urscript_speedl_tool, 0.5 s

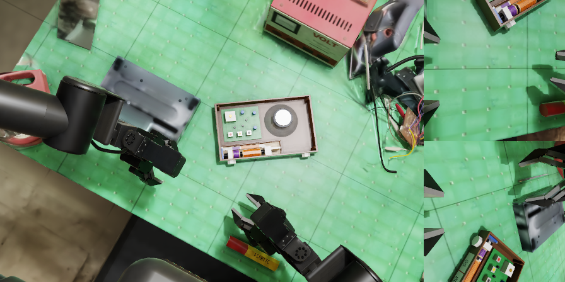R 73 1000 15, -51 68 52, 72 1 69, 38. L -106 1001 108, 38 90 -22, -48 -1 -88, 67. Camera 1059, 0 99 16, 100 0 0

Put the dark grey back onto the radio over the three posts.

speedl(in_tool([0.123, 0.042, 0.132, -0.27, -0.10, 0.25]), a=5) # right
rq_move(222) # right
speedl(in_tool([-0.233, -0.102, -0.107, 0.00, -0.10, 0.00]), a=5) # left
rq_move(58) # left
